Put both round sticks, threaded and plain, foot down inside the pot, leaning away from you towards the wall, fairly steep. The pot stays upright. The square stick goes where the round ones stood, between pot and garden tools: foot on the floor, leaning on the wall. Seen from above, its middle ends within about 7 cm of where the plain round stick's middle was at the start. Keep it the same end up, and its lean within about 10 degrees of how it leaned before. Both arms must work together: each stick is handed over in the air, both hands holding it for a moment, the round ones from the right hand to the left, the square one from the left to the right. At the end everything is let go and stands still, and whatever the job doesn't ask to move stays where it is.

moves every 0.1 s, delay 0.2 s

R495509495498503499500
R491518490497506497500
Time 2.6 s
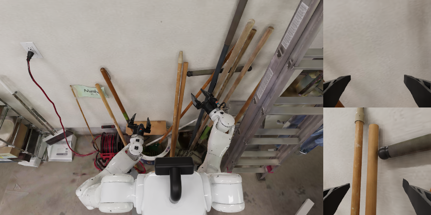C559 R555748431446497584582520553080e558760303 L468784409512515598593533484080e419748286

R482533483495508496460
R479541479493510495460
R484527485495506498468e486505473 Le500500500
R484526486496506498487
R491518491497505497500e496502482 Le500500500
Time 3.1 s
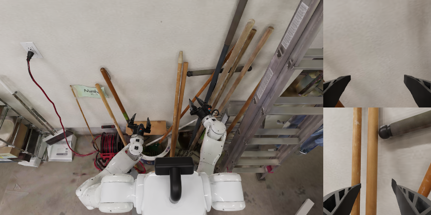C559 R549761424458506591590519540039e551762293 L468784409512515598593533484080e419748286

R491511494e505502489 Le500500500
R491518492497505497500
R491519492497504497500e497501485 Le500500500
R490511494e506502490 Le500500500
R491519493497505497500
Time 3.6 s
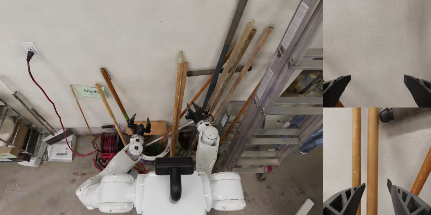C559 R544770420466513593594516531035e549763285 L468784409512515598593533484080e419748286

R490519493497505497500e498500487 Le500500500
R481528489496505498500
R491519493497504497500e500500489 Le500500500
R490512495e507501493 Le500500500
R490519495498504498500
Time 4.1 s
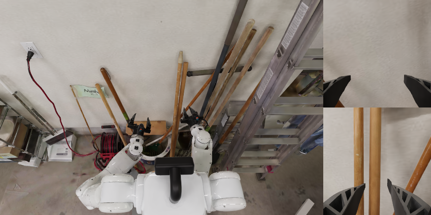C559 R540779417475518595596513523035e548763279 L468784409512515598593533484080e419748286

R490519495498504498500e499500493 Le500500500
R481531490495505498500
R491519495497505497500e500500495 Le500500500
R481530493495505498500
R490520496497504498500e501500500 Le500500500
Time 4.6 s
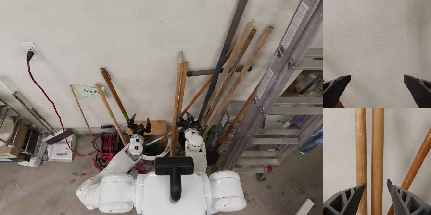C559 R536788415484523596598511514035e548763277 L468784409512515598593533484080e419748286

R490510497e507501500 Le500500500
R490519497498504497500
R490518497498504497500e499500502 Le500500500
R489510497e506501502 Le500500500
R491518500498504498500
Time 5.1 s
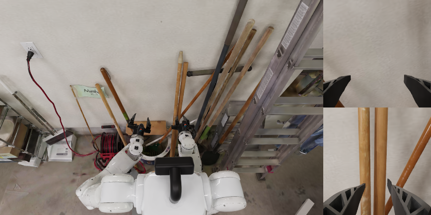C559 R531797413492528596600507507035e548763277 L468784409512515598593533484080e419748286

R490518500498504498500e499500507 Le500500500
R490510499e506501505 Le500500500
R490518500498503497500
R490518499497503497500e497499509 Le500500500
R490509499e504501505 Le500500500
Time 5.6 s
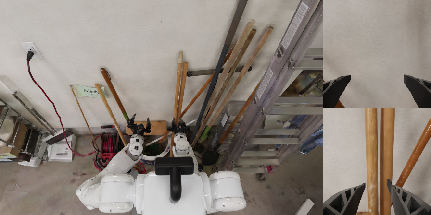C559 R529805413499530595600504500035e549763279 L468784409512515598593533484080e419748286

R495509501499502499500
R495509500e501500507 Le500500500
R489515500498503499500
R494509501
R494505500
